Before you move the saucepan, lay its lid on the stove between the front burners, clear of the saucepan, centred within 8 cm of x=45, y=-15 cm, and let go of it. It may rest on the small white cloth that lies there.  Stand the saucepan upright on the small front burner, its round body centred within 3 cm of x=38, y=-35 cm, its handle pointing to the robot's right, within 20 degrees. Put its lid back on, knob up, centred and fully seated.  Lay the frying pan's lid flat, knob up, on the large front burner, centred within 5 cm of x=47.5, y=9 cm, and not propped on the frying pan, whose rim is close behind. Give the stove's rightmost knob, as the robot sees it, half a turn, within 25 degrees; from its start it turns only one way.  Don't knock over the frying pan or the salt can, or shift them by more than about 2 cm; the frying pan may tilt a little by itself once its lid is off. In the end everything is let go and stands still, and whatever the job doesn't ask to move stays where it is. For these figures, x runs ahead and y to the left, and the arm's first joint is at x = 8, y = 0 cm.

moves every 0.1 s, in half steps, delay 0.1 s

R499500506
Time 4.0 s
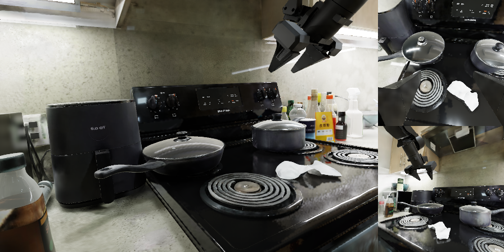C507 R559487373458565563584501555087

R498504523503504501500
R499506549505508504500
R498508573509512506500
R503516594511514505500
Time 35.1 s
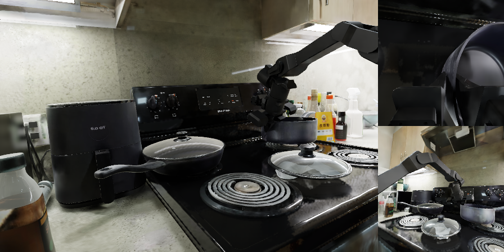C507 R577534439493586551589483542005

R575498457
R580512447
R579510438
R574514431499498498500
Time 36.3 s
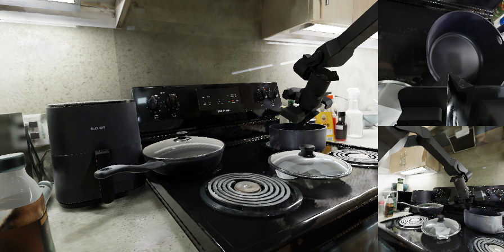C507 R597531427494585553588480542000

R501506497
hold
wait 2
R491498508501502502540
R484492515501506504540
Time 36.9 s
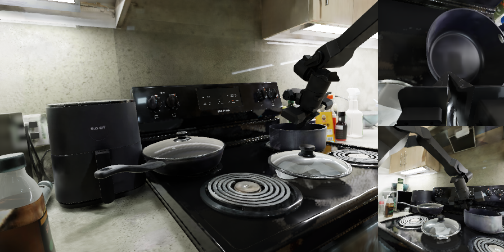C507 R597532426494585552589481542004

R480486520500508507540
R479486519498508508534
R481488518498508508516
R481492518500508507507
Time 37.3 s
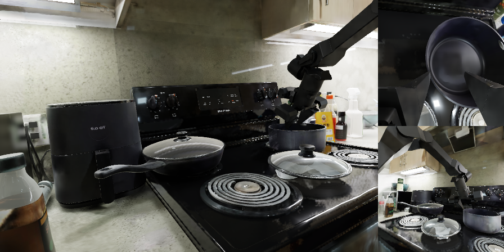C507 R593530430493585552591485537062

R482496519500508507500
R481500518500506507500
R482498517500506507500
R486498514499506506500
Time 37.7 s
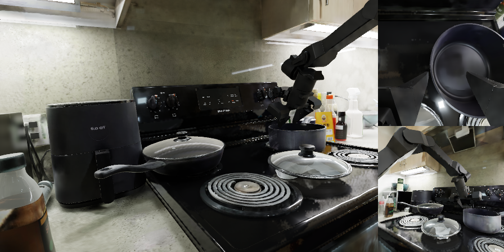C507 R589530434491585553594490532063

R487498513499506506500
R491496508
R491500508499504503500
R491500508499504503500
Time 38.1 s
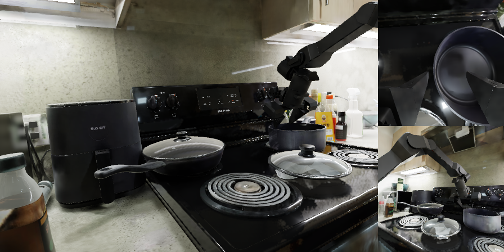C507 R587530436491585552595493529063

R492498510501504504500
R493500507
R493500507499502503500
R493500507499504503500
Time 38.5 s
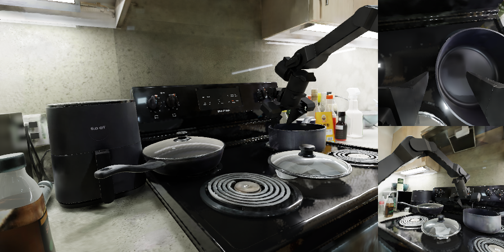C507 R585530438490585552596495527063

R493498507
R493500507501502502500
R494498509501502504500
R493500507499504503500
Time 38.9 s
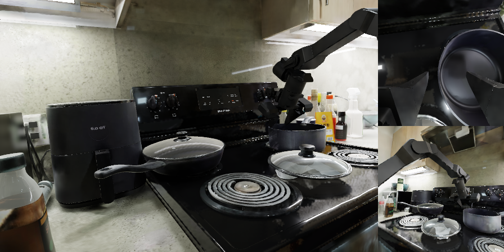C507 R584530439490585552597496525063

R494498506
R494500506501504502500
R493498507
R493500507499502503500
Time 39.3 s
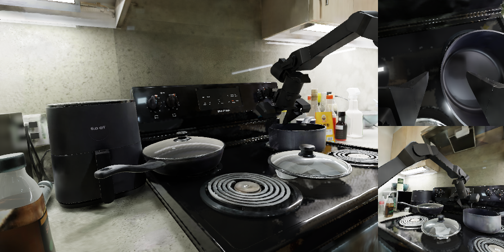C507 R582531440489585552597498523063

R496498505
hold
hold
hold
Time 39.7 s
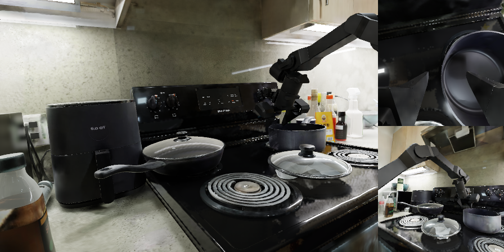C507 R582531441489585552597499522063

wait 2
R498512501500500500487
R497518502501498502487
R496526501
R497524499500498500505
R497522499
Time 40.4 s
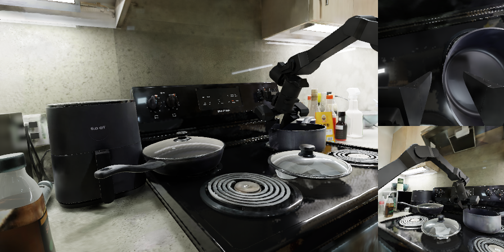C507 R582535441488584552597499523049

R497520499
R497514499
R498512501500498500479
R498514501500498500479
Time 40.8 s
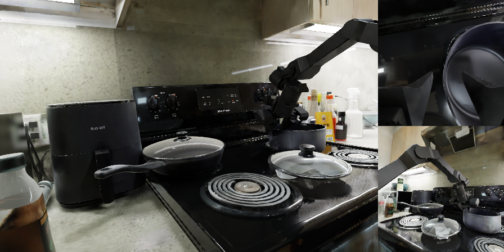C507 R581538441488584553597499524038

R497514499500498500491
R499514498497500499510
R497512499
R498510501
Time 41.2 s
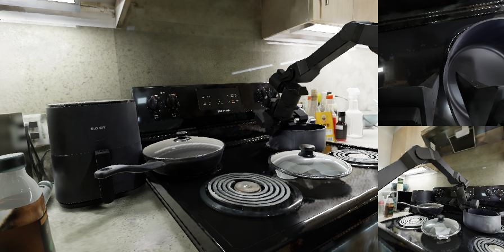C507 R581540441488585552597499524026

R497510499
R497510499
R500510500500498500500
R500512500
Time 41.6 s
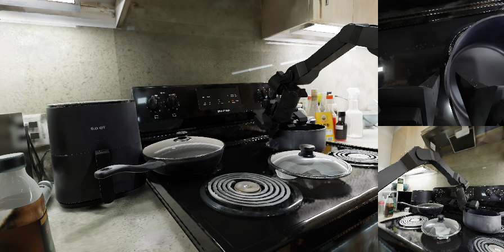C507 R580542441488585552597499525026

R500510500
R497510499
R497510499
R498510501
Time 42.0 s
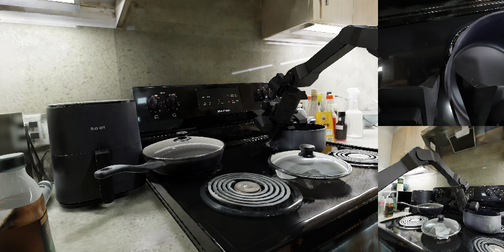C507 R580543441488585552597499525026

R499510498
R502506499500500500474
R502502499500500500474
R499500498500498500487
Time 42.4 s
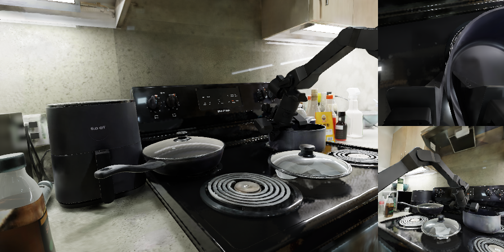C507 R580545441487585552597499525007

R500498500500498500494
R500500500500500500494
R497500499500500500494
hold
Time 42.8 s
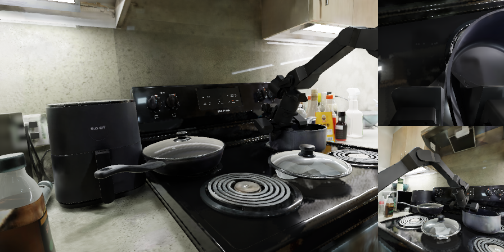C507 R580545441488585552597499525007

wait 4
R503486498500500486494
R504472495501500468494
R505458482502498470494
R510450472501498480494
R509464482502500492494
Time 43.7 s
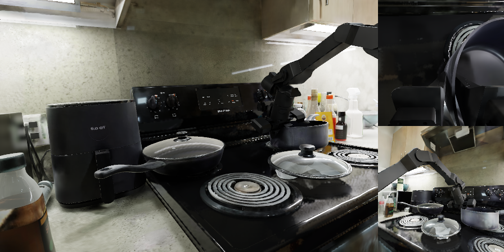C507 R580539437500586550595484528007

R507484496
hold
R501496502
R501494502
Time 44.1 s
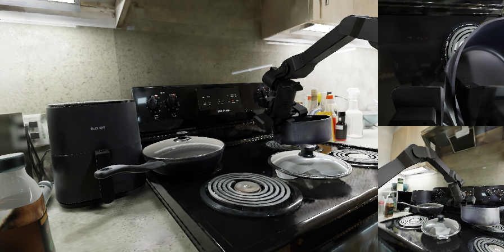C507 R581537436502586550595482527007

R499494503
R501496502
hold
hold
hold
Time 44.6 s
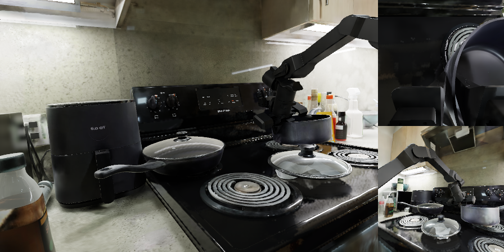C507 R581537436502586551595482527007

R508500497
R529500486500504500494
R557500470500510500494
R582502453500514500494
R592506439498514501494
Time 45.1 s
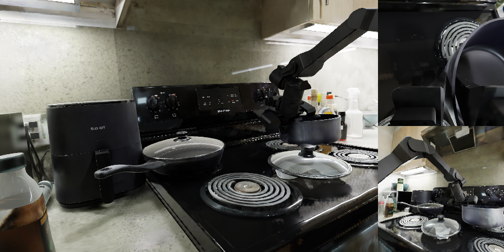C507 R591537431505586551596482522007

R595510430498516501494
R586514424499516503494
R573518425498514501494
R553516439500510500494
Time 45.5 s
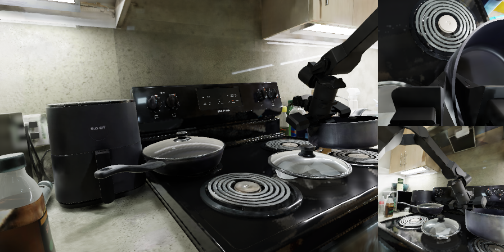C507 R608538416509586549598483511007

R531510460501506502494
R512504482
R501498497
hold
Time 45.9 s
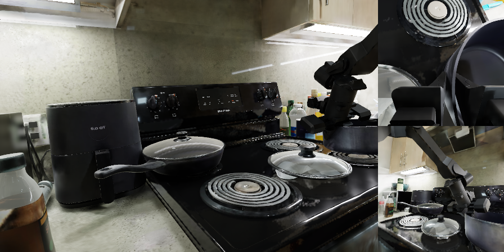C507 R612539411510586550598484509007

hold
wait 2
R500506500
R500510500
R502514499
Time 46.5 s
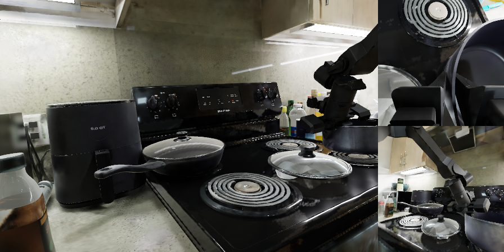C507 R612540411510586550598484508007

R502514499
R500512500
R499512498
R500512500
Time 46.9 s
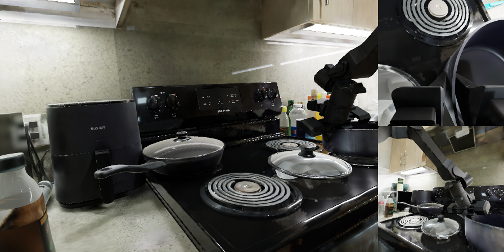C507 R612542411510586550598484508007

R502512499
R501514497
R500512500
R499512498
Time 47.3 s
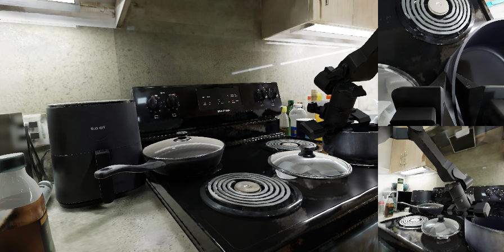C507 R612544411510586550598484508007

R500510500
R502512499
R502512499
R500508500
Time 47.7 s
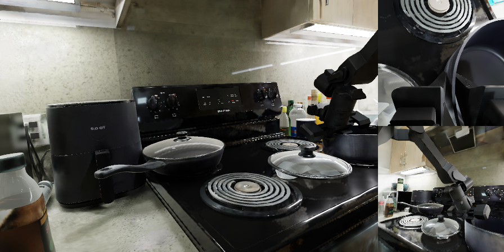C507 R612545411510586550598484508007

hold
hold
R499504498
hold
R501504497
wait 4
R500502500499500498526
R499500498499500498526
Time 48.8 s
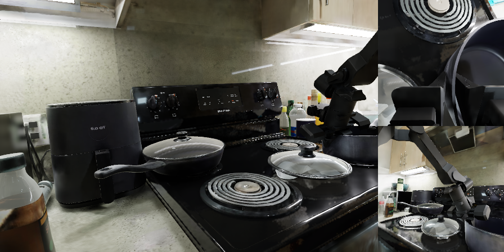C507 R612545411510586551598483508010

R502500499500500500522
hold
hold
hold
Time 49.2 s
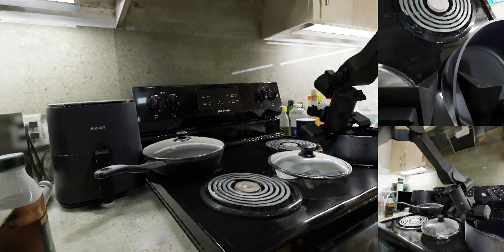C507 R612546411511586550598483508032

hold
hold
R499450496503510512519
R498402489507522524519
R501378480510524527524
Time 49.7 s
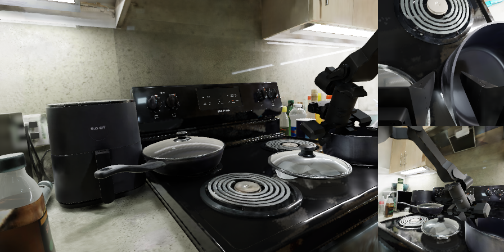C507 R612537410508586551599490502053

R503386465509518521513
R501434473505508511508
R501476490
hold
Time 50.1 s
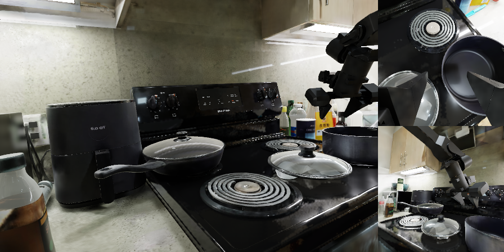C507 R613522406505584554600499493066

hold
hold
R484504494500496500500
R446516476504484499500
R403532452507470500500
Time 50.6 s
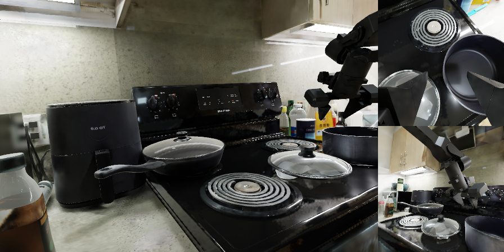C507 R610523405503584555600499495066

R380542428510460501500
R383548414510460501500
R404544417508464502500
R441530443506476501500
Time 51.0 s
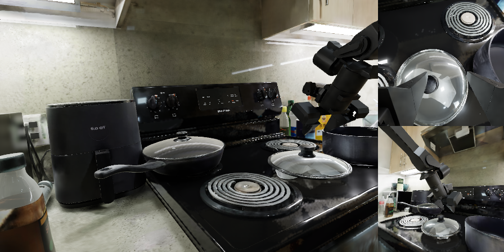C507 R586532389486580559597499523066

R479512476503490501500
R497500495
hold
hold
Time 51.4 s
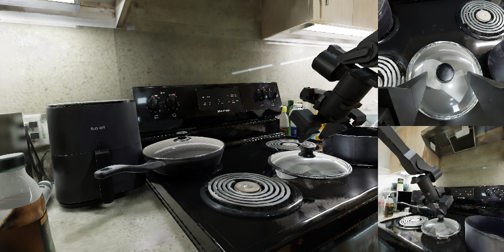C507 R583533386483579559596500528066

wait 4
R498508504
R497518507
R499520506
R498518504
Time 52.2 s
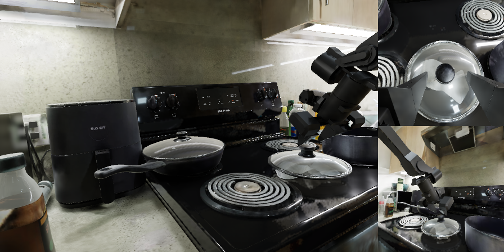C507 R583535386483579559596500528066

R499516506
R499514506
R498514504
R498512504
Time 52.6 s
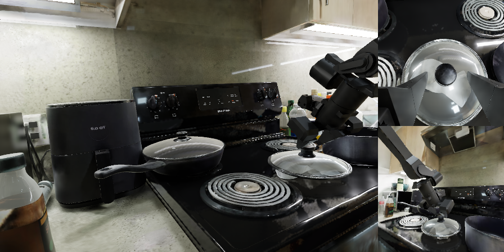C507 R583538387483579559596500528066

R498512504
R499510503
R499510503
R499510503
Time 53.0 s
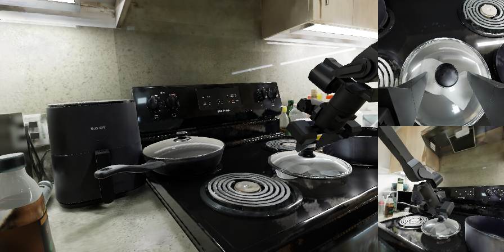C507 R583540388483579559596500528066

R499508503
R498508504
R499508503
R499510503
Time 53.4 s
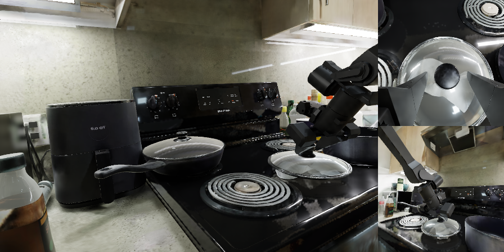C507 R582542388483579559596500528066

R499510503
R498508504
R499508503
R498506501500500500460
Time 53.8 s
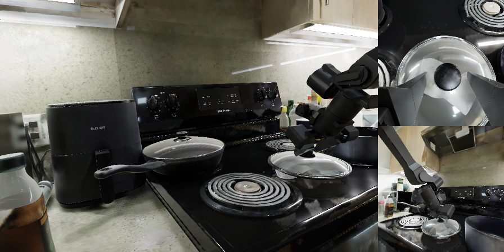C507 R582543389483578560596500528066

R500504500500500500460
R502504499499500498460
R501506497497500499466
R502504499498502501467
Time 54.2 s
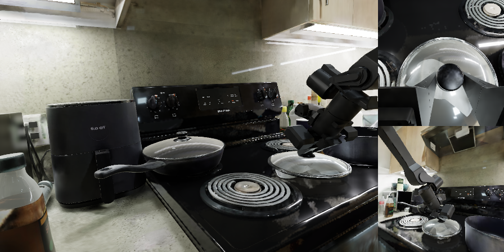C507 R582543390482578560596500529035

R502502499500502500467
R502502499499500498467
hold
hold
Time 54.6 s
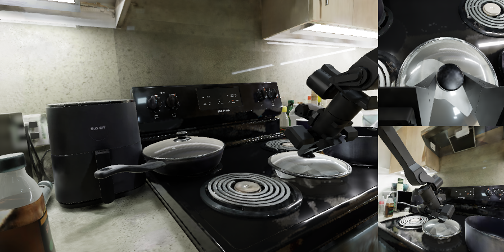C507 R582543390482578560596500528035

hold
hold
R499456498
R502408499
R506376506
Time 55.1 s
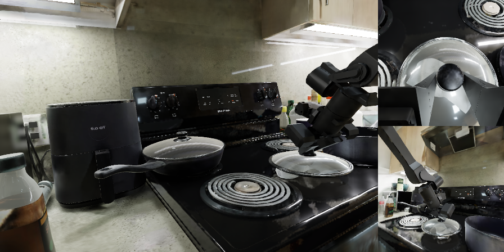C507 R582537388484580557596499528035

R511370512
R510422508
R502470503
R498496501
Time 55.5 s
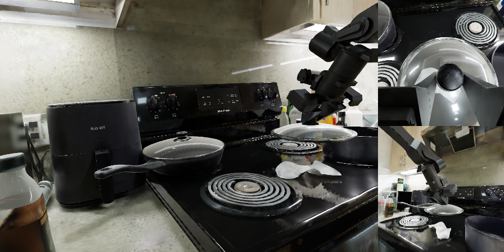C507 R584522390484580558596499527035

R497492502
R497492502
R497490502
R497494502
R498496501
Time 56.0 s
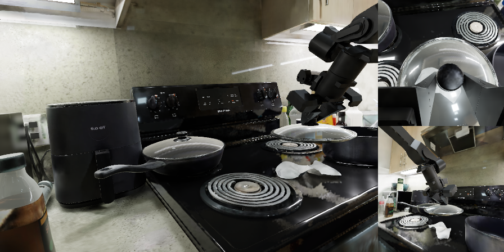C507 R584521390484579559596499528035

hold
hold
R519498514500506500490
R570494547500522500490
R636490582500542500490
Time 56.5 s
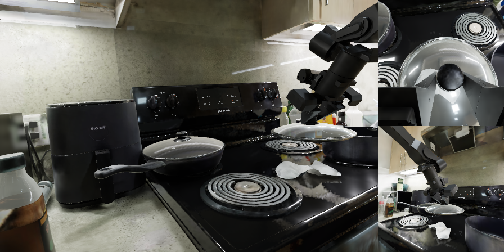C507 R589521394486579560597500523035

R689490593500554500490
R714494576500556500490
R699500550500550500490
R636502525500532500490
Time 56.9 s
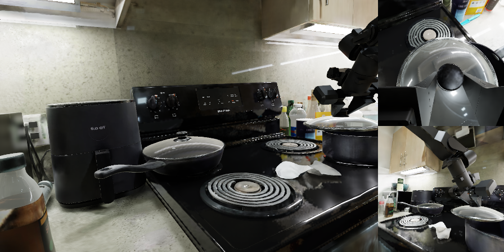C507 R628520409510579560599499485035

R556500508501512502490
R508500502
R496500501
hold
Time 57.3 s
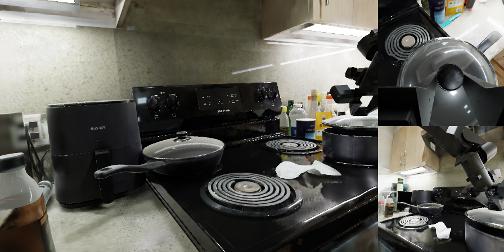C507 R635520410512579560598500480035

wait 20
R500506500
R499510498
R498512497
R499512498
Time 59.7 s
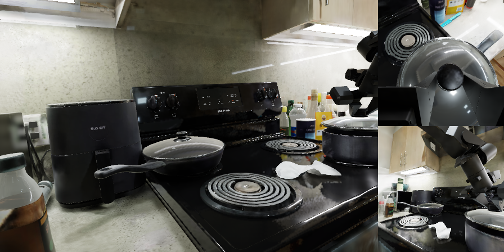C507 R635522410512579560598500480035

R499510498
R499510498
R499510498
R502510499
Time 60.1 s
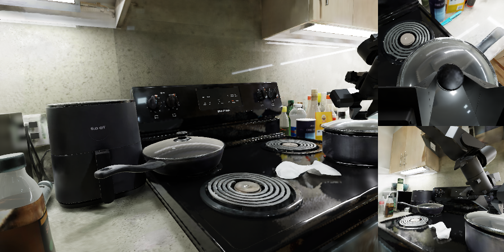C507 R635523410512579560598500480035

R499510498
R499510498
R500510500
R502512499
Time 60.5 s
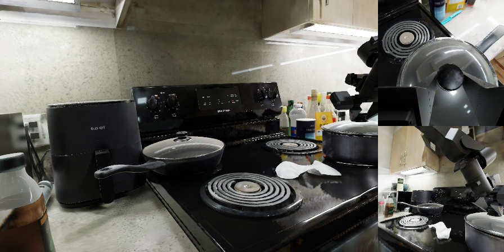C507 R635525410512579560598500480035

R499512498
R499510498
R500506500
hold
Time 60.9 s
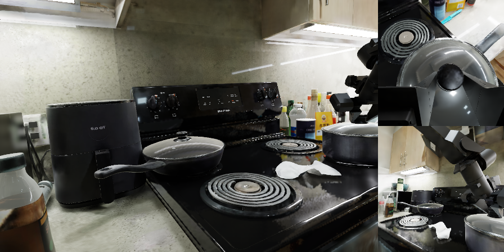C507 R635526410512579560598500480035

R499504498
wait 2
R502500499500500500525
R502500499500500500525
R500502500499500498524
hold
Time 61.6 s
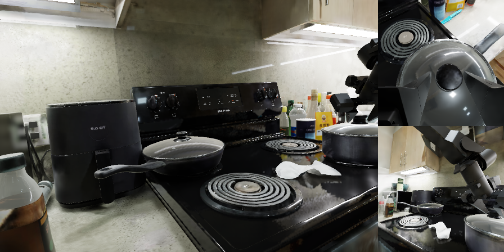C507 R635526410513579560598500480061

hold
hold
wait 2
R496452501500500500508
R492402503500500500508
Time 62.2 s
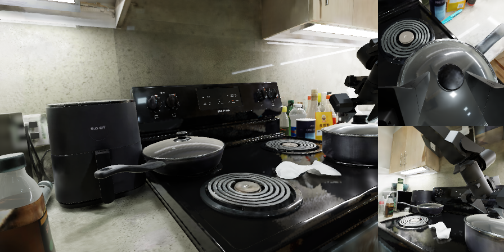C507 R635525410512579560598500480060

R495422503
R498474501
R499504498
hold
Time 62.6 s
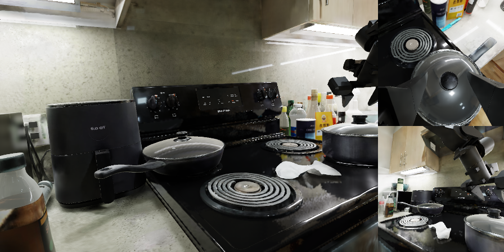C507 R634514410513579560598499480066

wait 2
R490500507
R465498523502492499500
R424498545503480501500
R382496564504470499500
